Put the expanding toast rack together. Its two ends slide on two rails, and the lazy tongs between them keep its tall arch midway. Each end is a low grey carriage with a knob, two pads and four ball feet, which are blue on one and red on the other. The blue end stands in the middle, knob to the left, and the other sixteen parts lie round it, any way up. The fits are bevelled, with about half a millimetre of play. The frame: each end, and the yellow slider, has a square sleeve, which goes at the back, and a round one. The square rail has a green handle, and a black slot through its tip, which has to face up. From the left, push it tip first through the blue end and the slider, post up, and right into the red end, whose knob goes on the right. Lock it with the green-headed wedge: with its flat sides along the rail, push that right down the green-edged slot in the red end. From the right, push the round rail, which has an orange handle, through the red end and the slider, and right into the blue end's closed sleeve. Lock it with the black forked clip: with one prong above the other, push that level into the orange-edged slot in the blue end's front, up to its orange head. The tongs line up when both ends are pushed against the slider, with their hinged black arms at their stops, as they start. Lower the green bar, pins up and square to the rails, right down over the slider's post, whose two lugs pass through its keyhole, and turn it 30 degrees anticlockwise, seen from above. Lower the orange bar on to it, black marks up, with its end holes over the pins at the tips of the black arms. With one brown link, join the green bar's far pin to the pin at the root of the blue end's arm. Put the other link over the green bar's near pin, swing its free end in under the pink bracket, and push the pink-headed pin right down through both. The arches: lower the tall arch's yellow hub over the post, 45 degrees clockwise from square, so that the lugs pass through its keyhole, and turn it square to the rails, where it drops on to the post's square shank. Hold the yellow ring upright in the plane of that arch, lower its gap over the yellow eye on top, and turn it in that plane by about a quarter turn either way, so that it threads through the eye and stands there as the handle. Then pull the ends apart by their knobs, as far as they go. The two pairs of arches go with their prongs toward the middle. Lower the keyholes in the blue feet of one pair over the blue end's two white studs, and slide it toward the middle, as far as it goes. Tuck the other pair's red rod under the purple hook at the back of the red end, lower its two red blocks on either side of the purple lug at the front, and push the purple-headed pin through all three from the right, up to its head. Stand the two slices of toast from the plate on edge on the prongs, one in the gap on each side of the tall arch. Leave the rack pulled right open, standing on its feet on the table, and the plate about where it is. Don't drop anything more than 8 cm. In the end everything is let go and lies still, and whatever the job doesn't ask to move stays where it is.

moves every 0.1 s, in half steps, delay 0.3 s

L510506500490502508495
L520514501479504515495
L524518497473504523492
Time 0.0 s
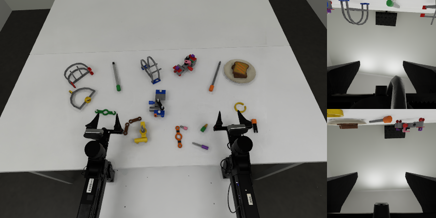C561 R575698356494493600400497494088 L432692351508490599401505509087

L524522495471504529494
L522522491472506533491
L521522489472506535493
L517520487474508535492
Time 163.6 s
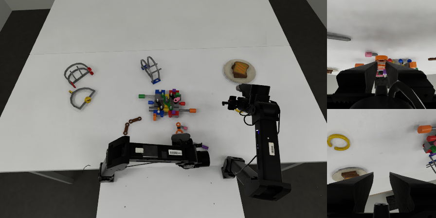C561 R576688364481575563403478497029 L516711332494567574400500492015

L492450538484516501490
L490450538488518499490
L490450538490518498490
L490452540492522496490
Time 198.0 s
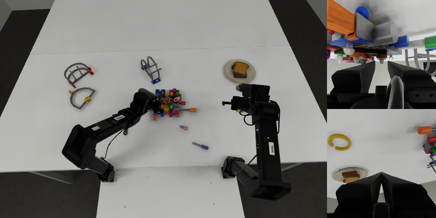C561 R576688364482576563402479498000 L489709383549550571417500556025

L502488502
L502490504
L502490504
L502492502
L502492502
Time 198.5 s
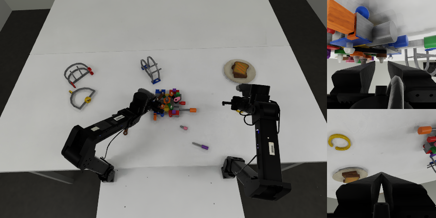C561 R576688364482576563402479498000 L488709383549550571417500556025

L502494502
hold
hold
hold
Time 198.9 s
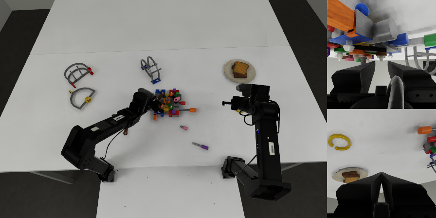C561 R576688364482576563402479498000 L489708383549549572417500556025

L481502481494494502500
L462502462488488501500
L450510450482482503500
L448516447480482505500
L449520445482482505500
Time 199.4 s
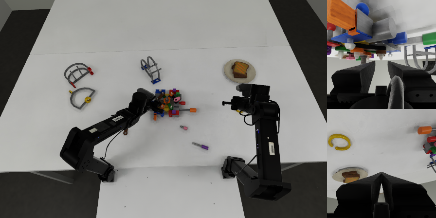C561 R576688364482576563402479498000 L485706379546551572415502553025

L449520445482482505500
L448522447482482505500
L446522447484482507500
L446524447484482507500
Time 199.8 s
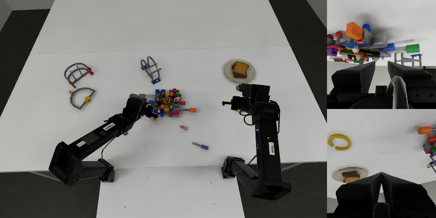C561 R576688364482576563402479498000 L476707370539558572410505544025

L446524447486482507500
L446526447486482507500
L446526449486482507500
L446526449486482507500
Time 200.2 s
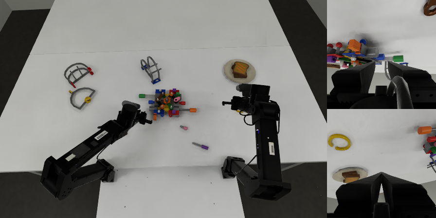C561 R576688364482576563402479498000 L467710361529565570406505534025

L446528449488482507500
L466520466492488506500
L469518470492490506500
L467518470494490506500
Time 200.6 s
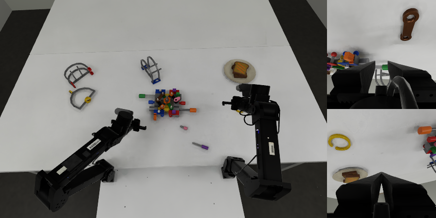C561 R576688364482576563402479498000 L457714351519571568403504523025

L463520468492488508500
L475514479494492506500
L479512483496494504500
L479512483498494504500
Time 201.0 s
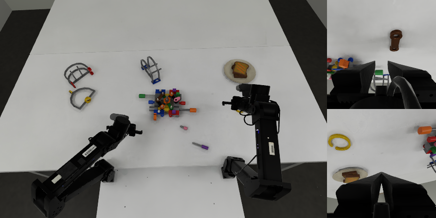C561 R576688364482576563402479498000 L452716346514573566402503517025

L479512483496494504500
L481512485496494504500
L483510485498494504500
L483510487498494506500
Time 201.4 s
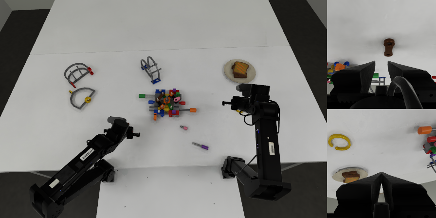C561 R576688364482576563402479498000 L450717344512574566401503515025

L483510487496494506500
L485508487498494504500
L488506491
L492504496
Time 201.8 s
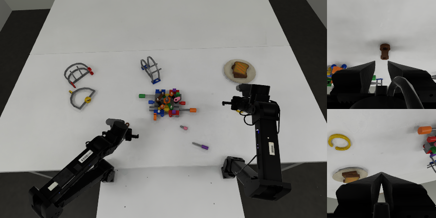C561 R576688364482576563402479498000 L448718342509575565401502512025

L494504498
L494504498
L494504498
L494502498
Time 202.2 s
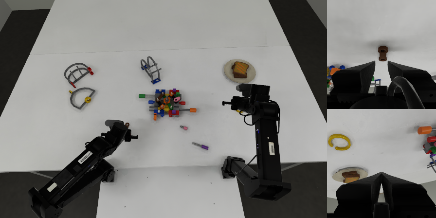C561 R576688364482576563402479498000 L447718341508575565401501511025

L496502498
hold
hold
hold
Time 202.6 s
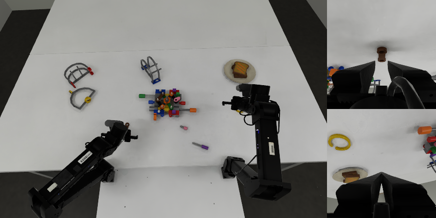C561 R576688364482576563402479498000 L446719341507576565401500510025

hold
L502510508
L501522518
L505522522
L509516520
L509512518
L507512514
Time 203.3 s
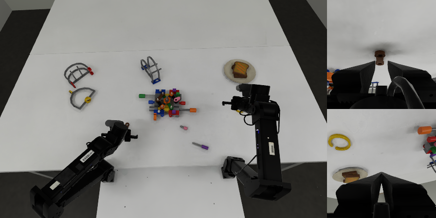C561 R576688364482576563402479498000 L446723343505576564400500508025

L508506508
L508502504
L506498502500504498475
L504500502500504498475
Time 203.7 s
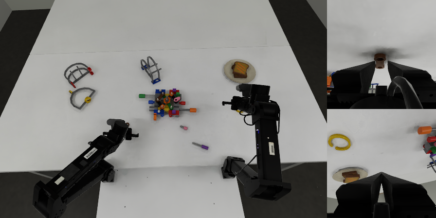C561 R576688364482576563402479498000 L446725346506576565400500508025

L504500500500504498485
L506498500500504498485
L504498500500502500485
L504480500
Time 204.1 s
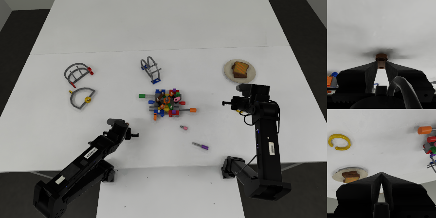C561 R576688364482576563402479498000 L446725346507576565400501509015

L502460502
L500448500
L496450498
L496472496
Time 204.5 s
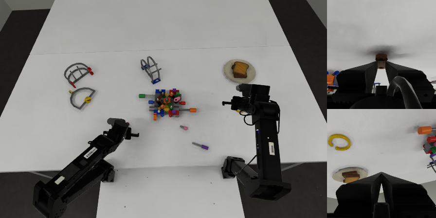C561 R576688364482576563402479498000 L447720346508575565401501511015

L496492496
L496502496
hold
hold
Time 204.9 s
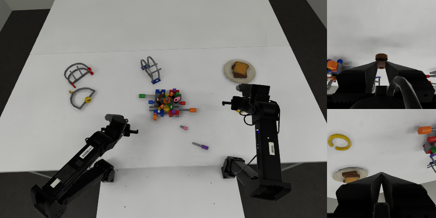C561 R576688364482576563402479498000 L447715346507576565401501510015

hold
R490504508500490498514 L521488511498512500490
R479508517498478494506 L543476522496522502490
R469510525498466492500 L559468531496530500490
R463510526500460492500 L565468531498532500490
R459510524500458492505 L567472529498534500490
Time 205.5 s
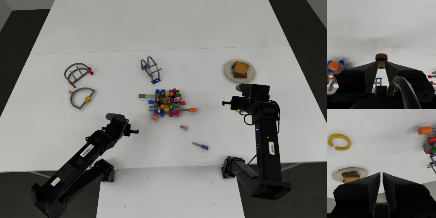C561 R575690366479577560402480491005 L452712348512578562402500519015

R457510524500458492506 L567474529498534500490
R457512522502458494506 L569478531498534500490
R455514520502458494500 L569478531500534500490
R453514520502456494500 L571480529500534500490
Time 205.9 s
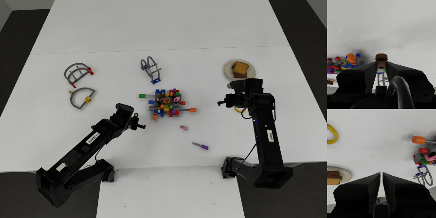C561 R569692370470579553406485470006 L462708354522579557407500536015

R453514520504456496500 L571482529500534500490
R453516518504458496506 L573486528500534498490
R451518518504458498506 L573490528500534498490
R451518516504456498505 L573492526502534498490
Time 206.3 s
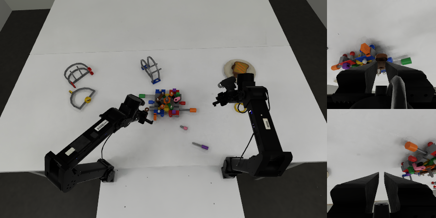C561 R561696374460581544416488446009 L475704360533580550416500555015

R451520514504456498500 L573494526502534496490
R449520512506456500505 L575498526502536496490
R448522507506458502500 L575500526502536496490
R446522507506458502505 L577504522502534496490
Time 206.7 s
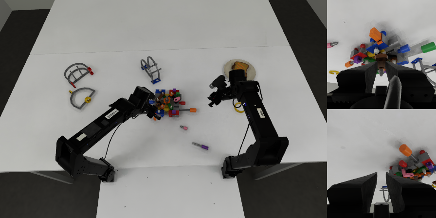C561 R551701378451581532435492424017 L490703366544579541431501573015

R446522507506456502500 L577506520502534496490
R446524505506456504500 L575508518502534494490
R450524502506460504500 L567510515502532494490
R464516500504472504500 L546508508502522496490
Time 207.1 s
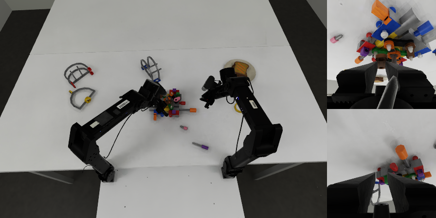C561 R542706380444580521457494410022 L504703371554578532448501585015

R468512498504476504505 L522504501500512498490
R466514498502476506505 L508502498
R466516496502476506500 L506504498
R474512497502480506500 L504506498
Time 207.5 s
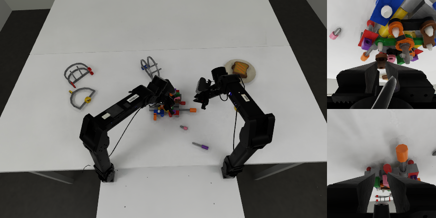C561 R536709381441579513474497403025 L510704373558577527458500591015

R478506497502484504500 L504506498
R480506497500486504500 L504504496
R480508495500486504500 L502504498
R482510493498488506500
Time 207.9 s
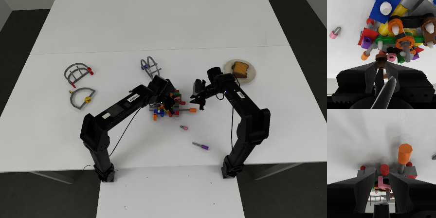C561 R532712381439579509484499401027 L510704373558577527458500591015

R480508493498488506500
R480506495500488506500
R484504495500492504500
R490502496498496504500
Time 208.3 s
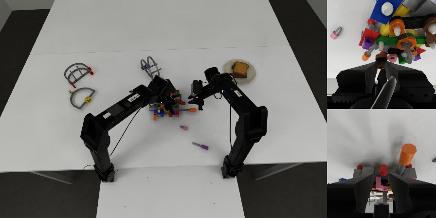C561 R529714381437578505492500400027 L511705373559577526459501591015

R494500496
R496500496
R496500496
R494500494
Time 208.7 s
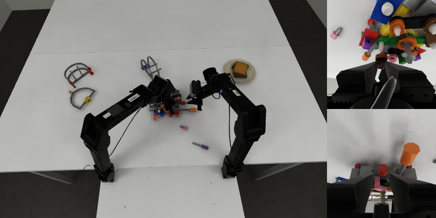C561 R528714381437578505494501400027 L511705373559577526459501591015

R496500494
hold
hold
hold
hold
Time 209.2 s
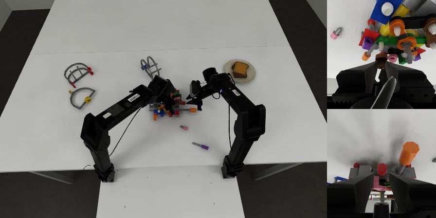C561 R528714380436577503494499400027 L511705373559577526459501591015

hold
R490510502 L500508500502498498490
R484518501 L500516500
R486518501 L500514500
R488514503 L502506502
R490514504 L500506500
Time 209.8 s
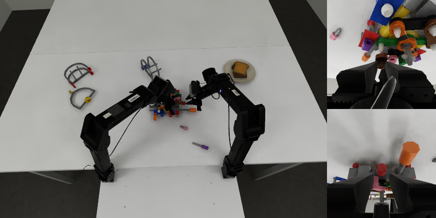C561 R526715380436577502496499400027 L511707373559577526459501591015

R490514502 L500506500
R492514504 L500508500
R492514504 L500510500502498498490
R496512504 L500510500
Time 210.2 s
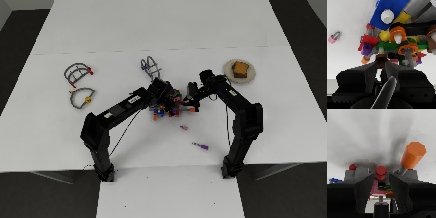C561 R524718380435576502496499400027 L511708373559576526459501591015

R500508504 L500506500502498496490
R502504502 L500506500504498494490
R502504502500500498473
R502504502500500498473
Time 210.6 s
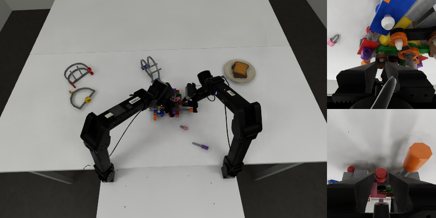C561 R523719381435576502496499400027 L511711373560575527459500591015

R502504502500500498481 L502494500
R502502500500500498481 L500494500
R502502502500500498481
hold
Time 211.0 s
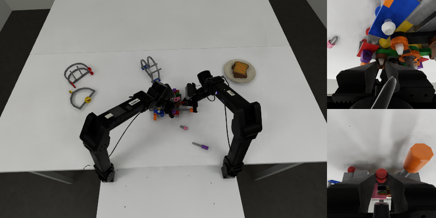C561 R523719381435576502496499400020 L511711373561574528458500591015

hold
hold
hold
L500504500
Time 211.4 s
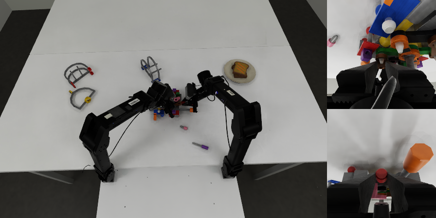C561 R523719381435576502496499400020 L511711373561574529458500591015

L500506500
L502508502500498502490
L502508502
L500508504500488502490
L500506504500480500490
L498504504500474500490
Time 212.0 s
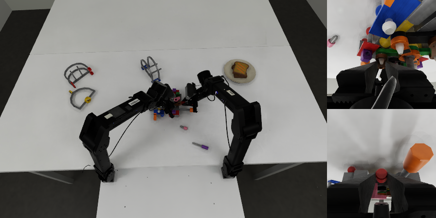C561 R523719381435576502496499400020 L511712373561574529457500590015

L496502506498472500490
L496502506498472502490
L496502504500472502490
L496504504500474502490
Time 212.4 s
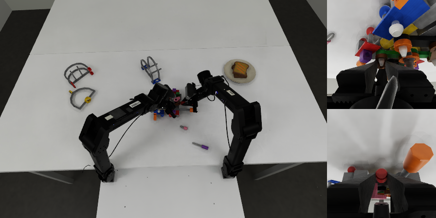C561 R523719381435576502496499400020 L511712374557574537445500584015

L496502506500474500490
L496502504500482500490
L498502502500492500490
hold
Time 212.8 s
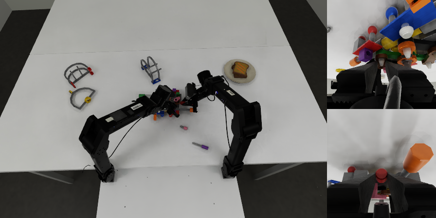C561 R523719381435576502496499400020 L510712375549574546431500573015

hold
L498502502500488502490
L496502504500478502490
L496502504500474502490
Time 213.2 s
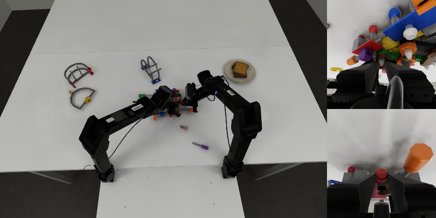C561 R523719381435576502496499400020 L510712375549574547430501572015

L494502504498472502490
L494502504498472502490
L494502504498472502490
L496502502498482502490
